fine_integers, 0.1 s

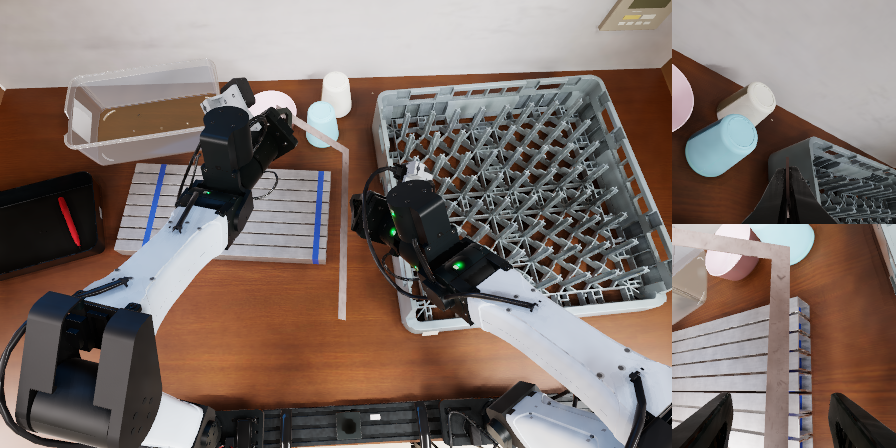R 348 -40 172, 69 37 -62, -7 -82 -57, 48. L 498 94 225, 86 -37 -34, -2 -71 70, 2. Camera 71 25 795, 37 -2 -93, -4 -100 0
34849,-3984,17212,-23965,3894,-9328,4809,49844,9410,22468,20860,4732,12099,240

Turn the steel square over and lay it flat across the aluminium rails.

35810,-2600,18184,-23564,4048,-8934,4778,48793,10488,23920,20151,4847,11993,0
